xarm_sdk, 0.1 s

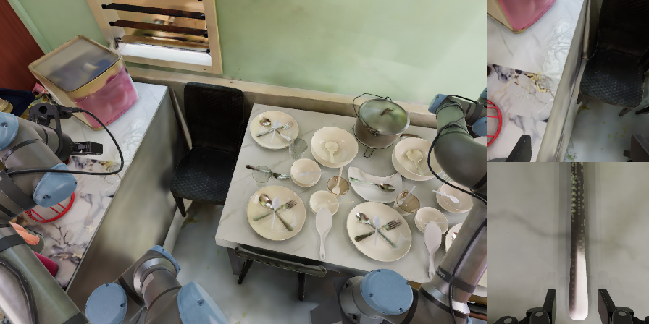R 572 -971 42, -9 -13 -99, 85 -53 -1, 42. L 373 439 434, 49 2 -87, 0 -100 -2, 88. Camera -118 -6 1075, 56 -1 -83, -5 -100 -3
right.set_servo_cartesian([572.2, -970.6, 41.8, -179.6, 8.8, 58.3])
right.set_gripper_position(406)
left.set_servo_cartesian([373.5, 438.9, 434.1, -178.6, -29.6, -0.6])
left.set_gripper_position(850)

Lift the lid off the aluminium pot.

right.set_servo_cartesian([578.4, -954.2, 114.4, -180.0, 8.8, 58.3])
right.set_gripper_position(410)
